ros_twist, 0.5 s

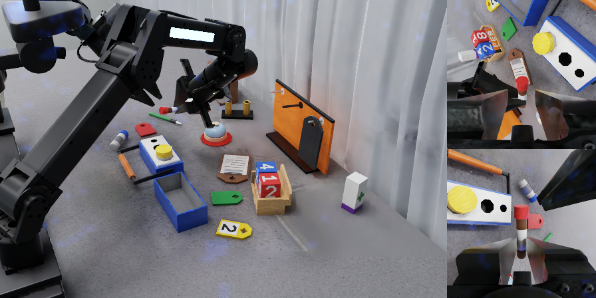R 390 45 137, -34 62 -70, 3 75 66, 12. L 337 60 168, 45 -56 -69, -33 62 -71, 32. Camera 23 -833 611, 41 74 -53, 87 -49 0

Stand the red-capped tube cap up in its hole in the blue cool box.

right_twist: {linear: {x: 0.000, y: 0.000, z: 0.000}, angular: {x: 0.00, y: 0.00, z: 0.00}}
right_gripper: {position: 0.000}
left_twist: {linear: {x: 0.025, y: -0.031, z: -0.038}, angular: {x: 0.00, y: 0.02, z: 0.00}}
left_gripper: {position: 0.033}
